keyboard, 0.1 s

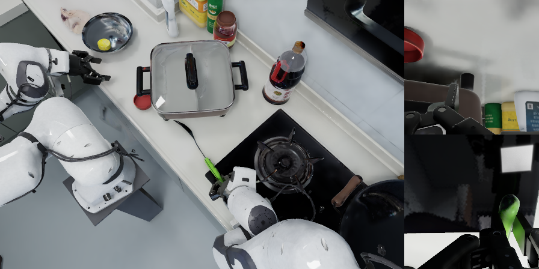R 65 945 203, -21 86 46, -83 9 -55, 16. L -367 880 609, 64 69 34, -50 4 86, 87. Camera 979, 0 93 36, 100 0 0

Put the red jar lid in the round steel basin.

R> a7 s6 q1 x16 L> d6 f3 s12 i1 e3 l1
